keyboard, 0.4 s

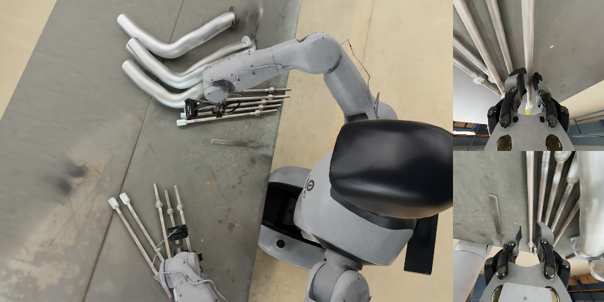R -27 993 414, 0 100 0, -13 0 99, 28. L -124 1034 -147, 0 100 1, 97 0 26, 12. Camera 1086, 1 97 24, 100 -1 0

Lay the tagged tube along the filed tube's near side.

R> x1 L> a3 f27 s3 x12
